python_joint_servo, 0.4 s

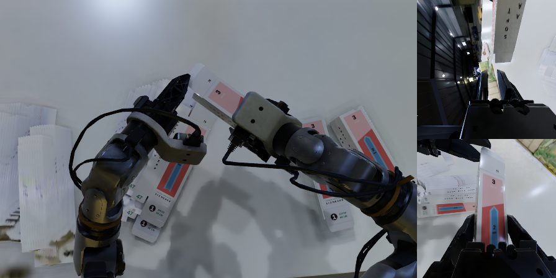R joints -70 -59 36 -19 81 66 -3, 334 -51 149, 54 49 -68, 78 -59 20, 51. L joints -42 21 -2 -18 56 -14 -65, 378 44 188, 80 -54 -26, -14 25 -96, 16. Camera 102 13 916, 25 -1 -97, -3 -100 0
right.servo_j([-1.219, -1.031, 0.621, -0.333, 1.406, 1.155, -0.045])
right.gripper.move(0.051)
left.servo_j([-0.727, 0.361, -0.030, -0.317, 0.973, -0.242, -1.135])
left.gripper.move(0.016)

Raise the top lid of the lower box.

right.servo_j([-1.219, -1.031, 0.621, -0.333, 1.406, 1.154, -0.044])
right.gripper.move(0.039)
left.servo_j([-0.731, 0.342, -0.019, -0.321, 0.959, -0.205, -1.157])
left.gripper.move(0.000)
